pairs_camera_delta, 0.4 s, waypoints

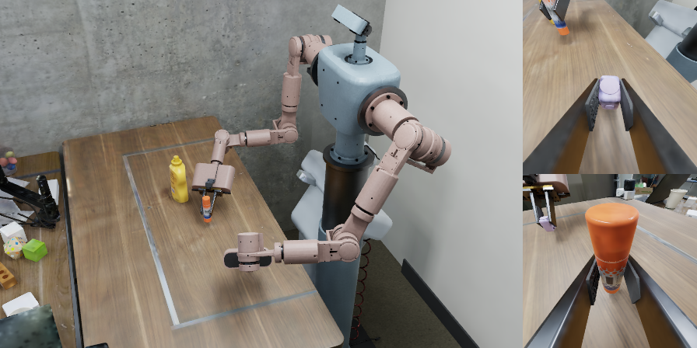R -200 134 2029, -14 87 -47, -99 -9 13, 27. L -51 264 1875, -5 1 100, 100 -3 5, 22. Camera 1334, 0 -83 -56

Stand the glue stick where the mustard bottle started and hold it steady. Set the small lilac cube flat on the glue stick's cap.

R: position x=+76 y=-53 z=+104 rotation rx=+0.0 ry=-7.1 rz=-5.3 grip=-6 | L: position x=+0 y=+0 z=+0 grip=-5
